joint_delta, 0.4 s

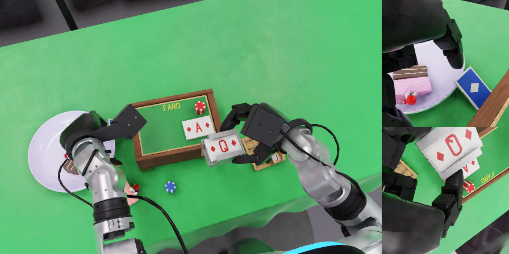R joints -9 -37 15 -43 -10 63 18, 261 -91 167, 2 71 -71, 100 -4 -1, 53, tips 12 48 133, 11 111 128, -32 41 64. L joints -34 10 1 30 65 26 -25, 384 135 69, -5 -29 -96, -99 -9 8, 88, tips -4 -32 122, -4 -138 132, -39 -44 57. Camera 72 59 771, 38 -13 -92, -34 -94 0

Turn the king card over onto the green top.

R500500500500500500500483t500500500i500500500 L463480439586543461594506t500500500i500500500
